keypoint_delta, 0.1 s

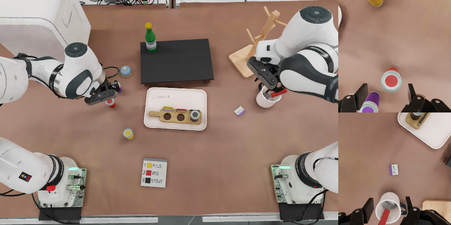R 358 775 407, 0 100 0, -57 0 82, 58. L -299 927 427, -1 100 -1, -94 -2 -35, 69. Camera 1037, -1 94 35, 100 2 0

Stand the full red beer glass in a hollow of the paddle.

R500500500 L494499502506501503497499500
